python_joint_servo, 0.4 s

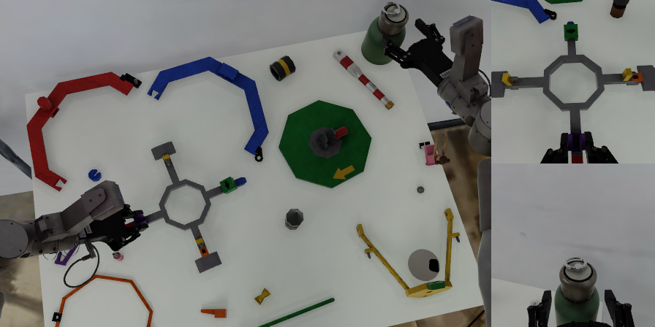R joints 13 29 8 -76 15 15 29, 620 -376 121, 93 26 -25, 27 -96 0, 69. L joints -10 57 23 -100 -15 19 -64, 381 187 44, 13 -69 -71, -98 -19 1, 20. Camera 156 33 960, 31 -6 -95, -21 -98 0
right.servo_j([0.232, 0.498, 0.135, -1.334, 0.270, 0.253, 0.511])
right.gripper.move(0.069)
left.servo_j([-0.172, 0.986, 0.400, -1.750, -0.259, 0.332, -1.113])
left.gripper.move(0.020)

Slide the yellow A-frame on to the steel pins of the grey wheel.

right.gripper.move(0.070)
left.servo_j([-0.535, 0.871, 0.634, -1.505, -0.213, 0.241, -1.274])
left.gripper.move(0.000)
